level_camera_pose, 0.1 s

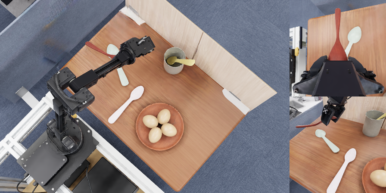R -86 1106 397, -48 88 3, 64 33 69, 38. Camera 1210, -1 97 25, 100 2 0
R479776349452588503564533569038

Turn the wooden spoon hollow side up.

R475771350457590496571537560000
